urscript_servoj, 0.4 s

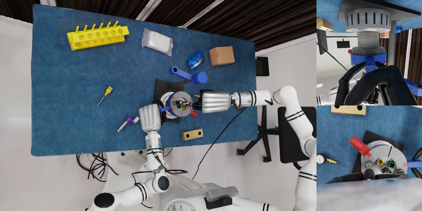R joints 72 -79 30 -45 2 -68 236, 409 -22 208, -10 -1 -100, -21 98 1, 18, tips -9 99 114, -28 115 144, -26 72 85, -38 80 64, -56 81 57. L joints -19 -111 -23 -109 48 74 32, 385 92 117, 33 -92 -22, 94 33 1, 17, tips 21 98 106, 48 121 136, 41 79 83, 54 82 67, 68 86 54. Camera 345 507 967, 6 -42 -91, -1 -91 42
servoj([1.2614, -1.3807, 0.5293, -0.7834, 0.0323, -1.1811, 4.1201]) # right
rq_move(209) # right
set_thumb([-0.009, 0.099, 0.114]) # right
set_index([-0.028, 0.115, 0.144]) # right
set_middle([-0.026, 0.072, 0.085]) # right
set_ring([-0.038, 0.080, 0.064]) # right
set_little([-0.056, 0.081, 0.057]) # right
servoj([-0.3293, -1.9412, -0.4099, -1.8971, 0.8350, 1.2971, 0.5552]) # left
rq_move(211) # left
set_thumb([0.021, 0.098, 0.106]) # left
set_index([0.048, 0.121, 0.136]) # left
set_middle([0.041, 0.079, 0.083]) # left
set_ring([0.054, 0.082, 0.067]) # left
set_little([0.068, 0.086, 0.054]) # left

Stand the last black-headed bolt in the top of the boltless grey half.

servoj([1.2570, -1.3816, 0.5337, -0.7872, 0.0327, -1.1736, 4.1161]) # right
rq_move(255) # right
set_index([-0.028, 0.114, 0.144]) # right
rq_move(255) # left
set_index([0.047, 0.120, 0.135]) # left
